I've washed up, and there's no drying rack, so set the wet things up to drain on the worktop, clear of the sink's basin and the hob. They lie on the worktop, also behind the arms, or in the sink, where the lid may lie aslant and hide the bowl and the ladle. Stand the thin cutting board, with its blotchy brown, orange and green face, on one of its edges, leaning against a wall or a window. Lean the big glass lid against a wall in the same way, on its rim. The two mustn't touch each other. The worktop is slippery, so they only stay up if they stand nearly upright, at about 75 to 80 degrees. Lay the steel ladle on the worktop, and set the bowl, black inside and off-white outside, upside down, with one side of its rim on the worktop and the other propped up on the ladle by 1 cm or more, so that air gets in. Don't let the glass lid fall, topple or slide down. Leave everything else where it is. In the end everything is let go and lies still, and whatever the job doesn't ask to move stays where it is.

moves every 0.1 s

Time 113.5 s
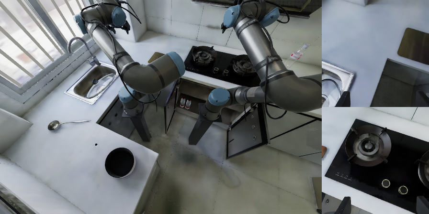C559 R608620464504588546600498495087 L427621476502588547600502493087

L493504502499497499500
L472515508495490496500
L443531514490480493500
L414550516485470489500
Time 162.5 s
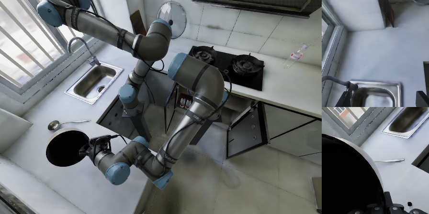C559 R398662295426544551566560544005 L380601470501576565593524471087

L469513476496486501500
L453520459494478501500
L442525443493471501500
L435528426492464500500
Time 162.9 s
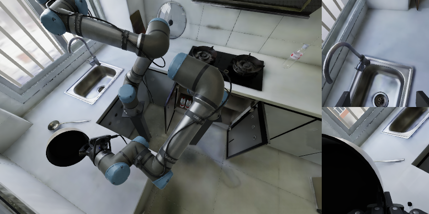C559 R398662295426544551566560544005 L363608454483580557597524496087

L435530409491458500500
L438531392491453500500
L447532377491448501500
L459531365491445502500
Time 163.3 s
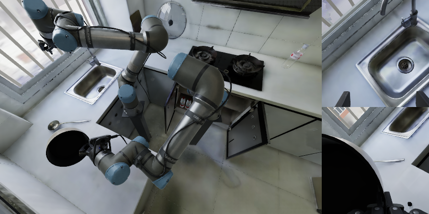C559 R398662295426544551566560544005 L341619414455585528582527550087

L477528357491442503500
L496525353492441504500
L517522355492440505500
L535519362492441506500
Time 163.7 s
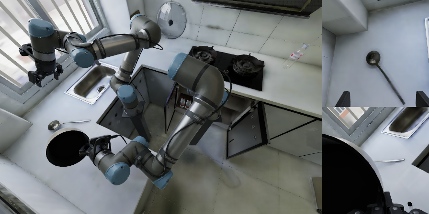C559 R398662295426544551566560544005 L341628362447583480525538589087

L551516375492443507500
L563513390492446507500
L570510407492450507500
L571507424492456507500
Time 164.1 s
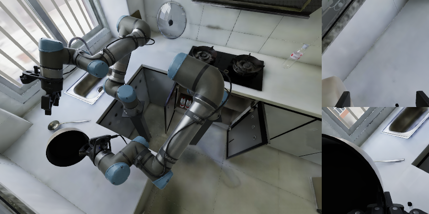C559 R398662295426544551566560544005 L363633322467575442462546580087

L567505442492462507500
L559504458493469506500
L545503472494477504500
L528502484497486502500
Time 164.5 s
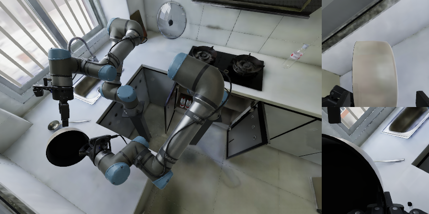C559 R398662295426544551566560544005 L383634307487567427433548557087

L512501493499494501500
L503500499
hold
hold
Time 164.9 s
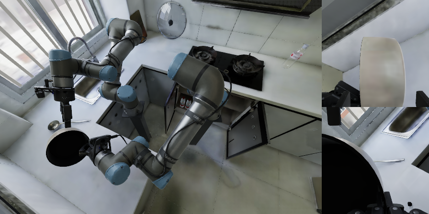C559 R398662295426544551566560544005 L385634306489567427431548554087

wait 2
L499507493
L498521481499499499500
L498529476
L499520485
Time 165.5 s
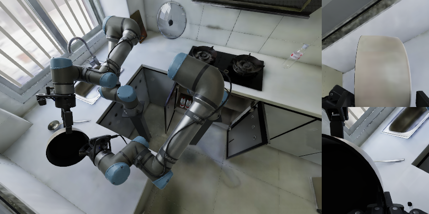C559 R398662295426544551566560544005 L384640301490566426431549553087

L500507495
hold
hold
hold
L500501500500500500460
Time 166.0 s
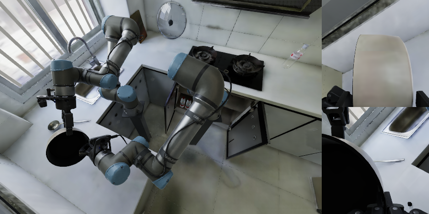C559 R398662295426544551566560544005 L384641300490566426431549553086

L500501500500500500460
L500501500500500500460
L500501499500500500460
L500501499500500500460
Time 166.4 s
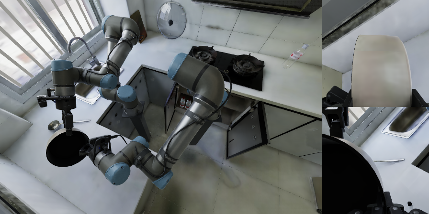C559 R399662295426544551566560545005 L384641300490566426431549553073

L500500500500500500460
R500499500500500500531 L500500500
R500499500500500500531
R500499500500500500531
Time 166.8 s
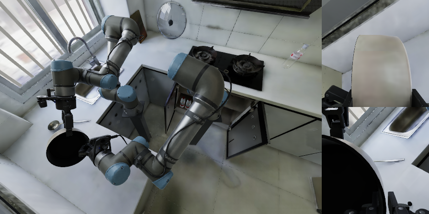C559 R399662295426544551566560545022 L384641300490566426431549553073

R500500500500500500520
R500500500500500500508
hold
hold
R503498497
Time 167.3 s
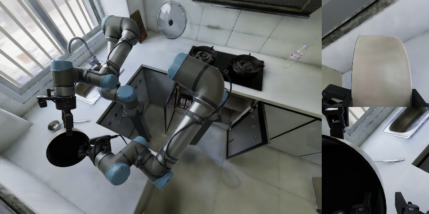C559 R399662295426544551566560545036 L384641300490566426431549553073

R511493489
R523486479
R534479471
R540475469
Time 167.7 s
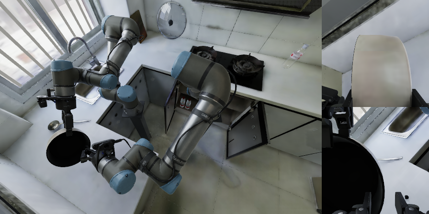C559 R407657288426544551567560545036 L384641300490566426431549553073

R543473471
R541474476
R535478482
R523485488
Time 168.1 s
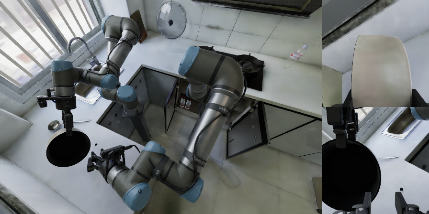C559 R421649280426544551566560545036 L384641300490566426431549553073

R510493494
R503498498
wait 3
L499502500501501499490
L495508501504504494490
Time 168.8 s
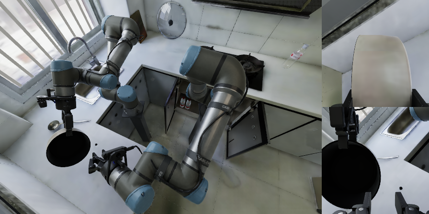C559 R423648279426544551566560545036 L384642300490567426432549554073

L488516502509509488490
L481525503514514481490
L476531506518519475490
L471538510520525468490
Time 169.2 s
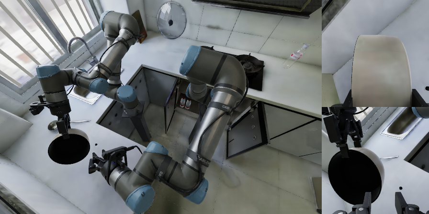C559 R423648279426544551566560545036 L377651302496581441457552574073

L467541516522531463490
L463544521524536459490
L462543526525540455490
L460542530525544452490
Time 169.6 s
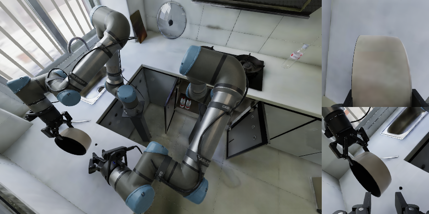C559 R423648279426544551566560545036 L364666309522591464521532593073

L459539534525548449490
L457536537525550448490
L456534539524551447490
L454532541522550447490
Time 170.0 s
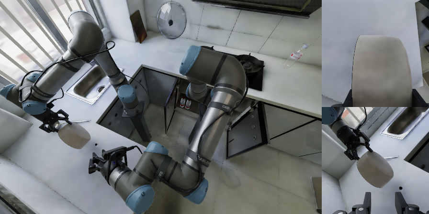C559 R423648279426544551566560545036 L348679323557574465574471560073

L453531543520548447490
L452529544518545449490
L454529544516541452490
L457527542513537456490
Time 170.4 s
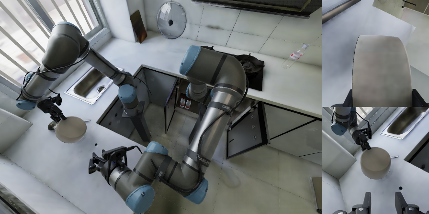C559 R423648279426544551566560545036 L330690339569543441557418508073

L463526540510532461490
L469523535507525467490
L478518527505518475490
L486511517503511485490
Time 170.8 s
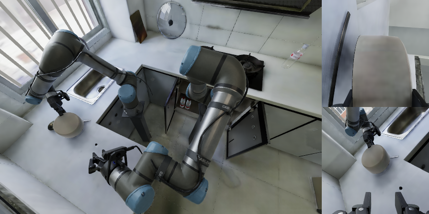C559 R423648279426544551566560545036 L319698351561523424521403487073

L495505507502505493490
L499502502
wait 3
L501502501
L500504501
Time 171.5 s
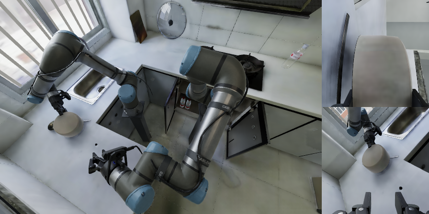C559 R423648279426544551566560545036 L319699352560522423517402486073

L500505502
L499505502
L499505503500499501490
L499505502
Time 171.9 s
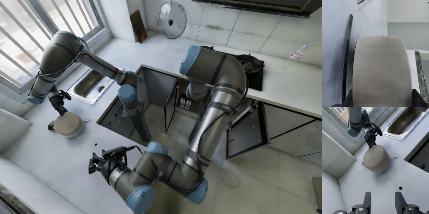C559 R423648279426544551566560545036 L318701353560522423517403486073

L499504502
L500503502
L500503502
L500503502
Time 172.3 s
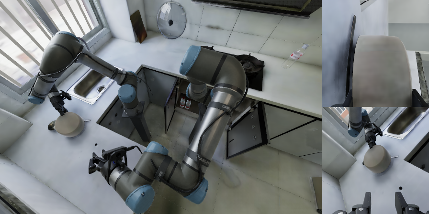C559 R423648279426544551566560545036 L318702353560522423518403486073

L500503501
L500503501
L499503501
L499503502
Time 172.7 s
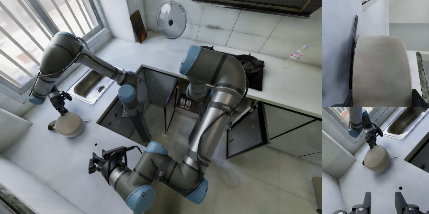C559 R423648279426544551566560545036 L318703353560522423518403486073

L499502502
L500502502
L500503501
L500503501
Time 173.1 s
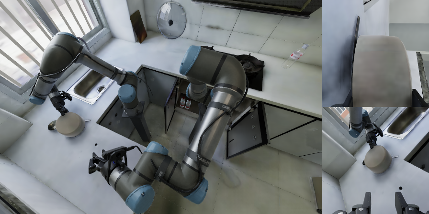C559 R423648279426544551566560545036 L318704354560522423518403486073

L500502501500499500490
hold
hold
hold
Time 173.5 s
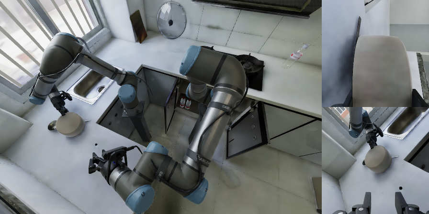C559 R423648279426544551566560545036 L318704354561522424518403486073

hold
L500502500500500500514
L500503500501500501514
L500503500502500502514
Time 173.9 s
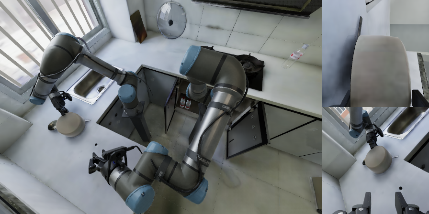C559 R423648279426544551566560545036 L318705354561523424518403485083

L500503500503500502508
L500501500503500502500
L500502500502500502500
hold
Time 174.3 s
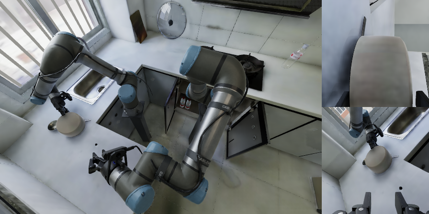C559 R423648279426544551566560545036 L318706354560526425520404483087

hold
hold
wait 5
L492498510
L477493528
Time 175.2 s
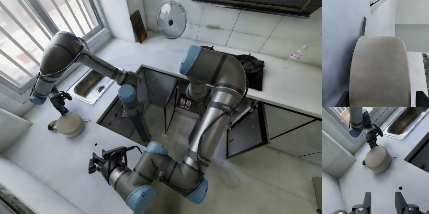C559 R423648279426544551566560545036 L316705356560527425521404482087

L471492536
L481496524
L495501508
L500502501
